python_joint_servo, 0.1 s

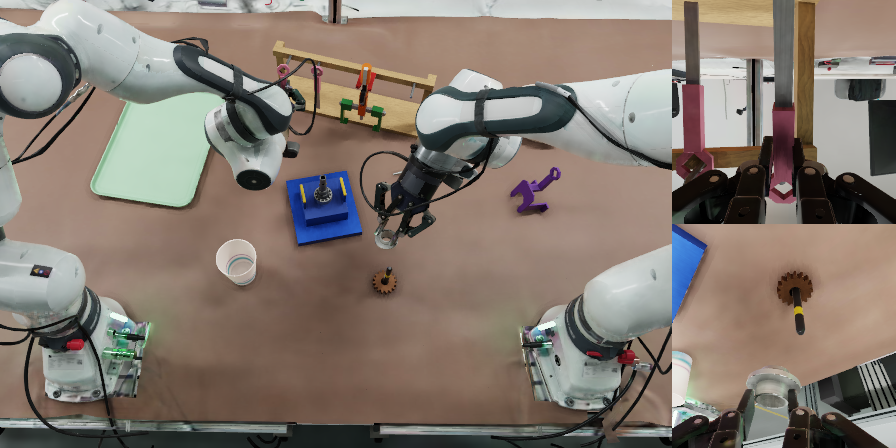R joints 19 -9 30 -146 56 121 51, 153 -108 203, -52 41 -75, -62 -79 0, 29. L joints -8 31 -39 -126 136 115 34, 576 131 166, 96 -10 -27, 10 100 -1, 13. Camera -262 6 1100, 44 -1 -90, 1 -100 2
right.servo_j([0.340, -0.152, 0.527, -2.544, 0.981, 2.119, 0.881])
right.gripper.move(0.029)
left.servo_j([-0.148, 0.548, -0.678, -2.201, 2.371, 2.002, 0.601])
left.gripper.move(0.013)

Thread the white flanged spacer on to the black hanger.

right.servo_j([0.353, -0.115, 0.547, -2.603, 1.003, 2.142, 0.753])
right.gripper.move(0.000)
left.gripper.move(0.000)
